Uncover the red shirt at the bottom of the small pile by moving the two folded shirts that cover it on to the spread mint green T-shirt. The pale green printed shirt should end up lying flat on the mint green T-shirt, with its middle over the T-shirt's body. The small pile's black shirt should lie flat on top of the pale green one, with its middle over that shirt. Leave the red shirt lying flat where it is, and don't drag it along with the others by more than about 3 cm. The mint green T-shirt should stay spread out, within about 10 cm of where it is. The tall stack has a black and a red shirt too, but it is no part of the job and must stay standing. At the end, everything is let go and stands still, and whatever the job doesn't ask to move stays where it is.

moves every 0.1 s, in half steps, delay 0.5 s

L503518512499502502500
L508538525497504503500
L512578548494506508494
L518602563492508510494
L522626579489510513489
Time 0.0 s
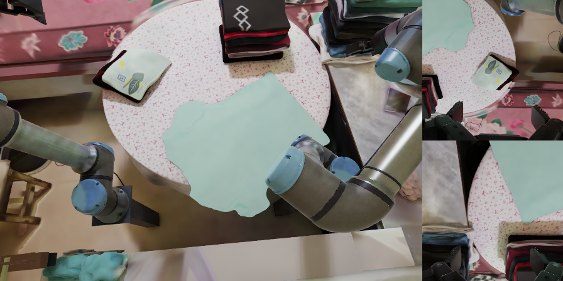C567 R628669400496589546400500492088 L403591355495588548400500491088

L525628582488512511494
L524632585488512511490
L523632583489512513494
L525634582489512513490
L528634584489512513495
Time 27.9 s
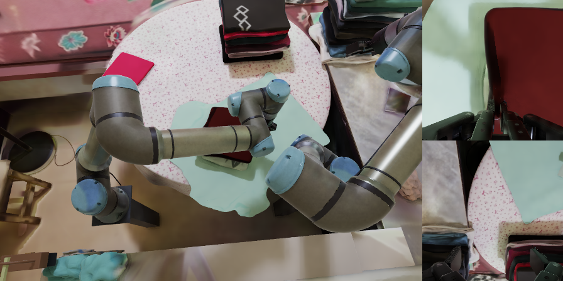C567 R628669400496589546400500492087 L548743361494600502407493536009

L498506500500500502521
L500504498500500500511
L498504499
hold
hold
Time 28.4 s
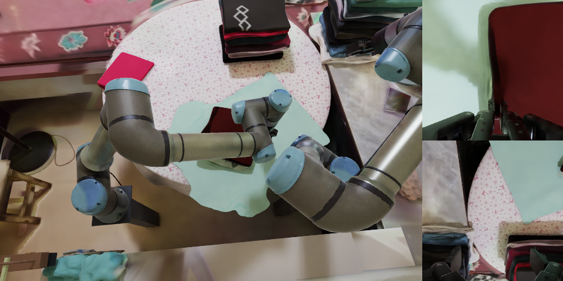C567 R628669400496589546400500492087 L550753360492600503407491536018

hold
hold
hold
hold
hold
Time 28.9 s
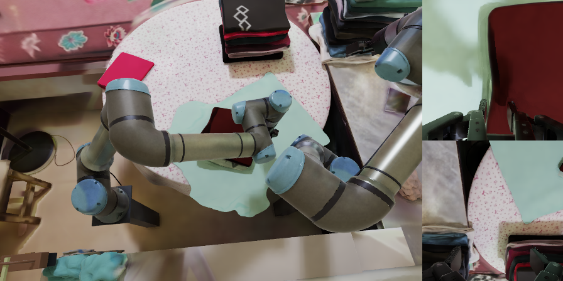C567 R628669400496589546400500492087 L550753360492600503407491536030

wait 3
L500476500500500500512
L500454500500500500512
L494412501500500500530
L489390505500500500519
L476368510500500500531
L467364515500500500518
L457364517500500500523
L455366520500500500512
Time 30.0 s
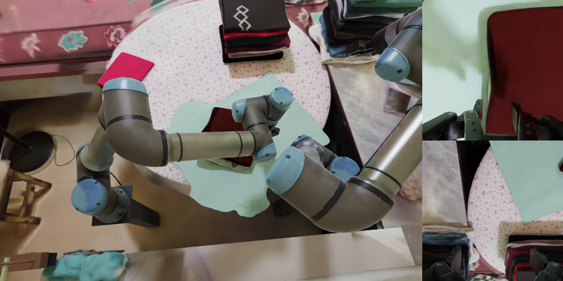C567 R628669400496589546400500492087 L550748360492600503407491536041

L463396516500500500515
L472420513500500500505
L487462505
L495482503
hold
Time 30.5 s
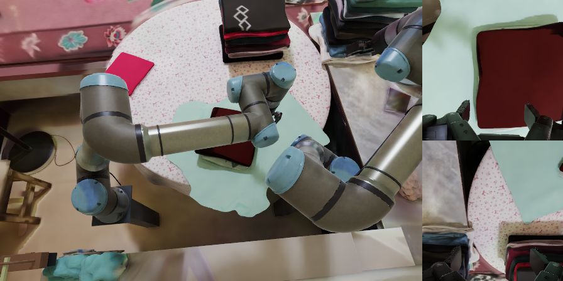C567 R628669400496589546400500492087 L543719362491600503407491536078

hold
hold
hold
hold
hold
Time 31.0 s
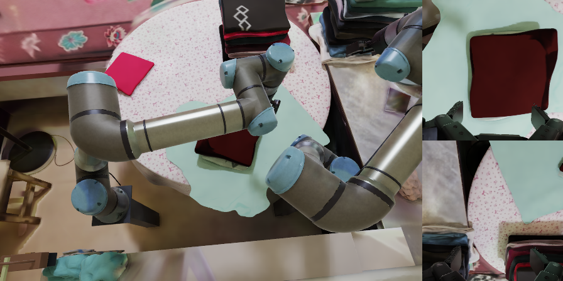C567 R628669400496589546400500492087 L539706364491600503407491536088

hold
hold
hold
hold
hold
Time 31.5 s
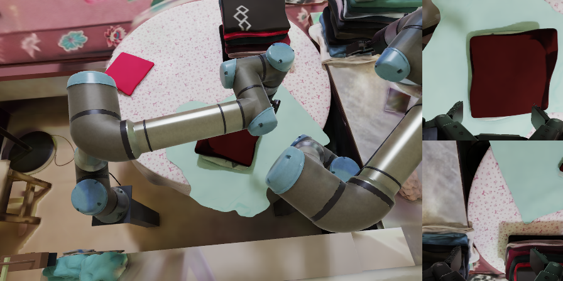C567 R628669400496589546400500492087 L539706364491600503407491536088

hold
hold
hold
hold
hold
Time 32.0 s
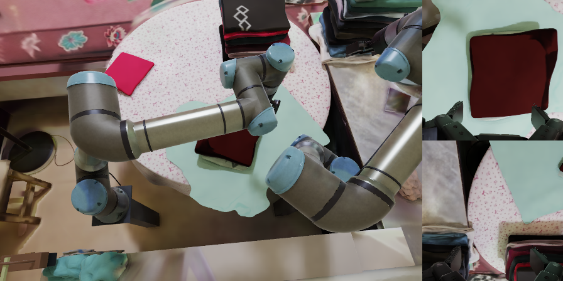C567 R628669400496589546400500492087 L539706364491600503407491536088

done
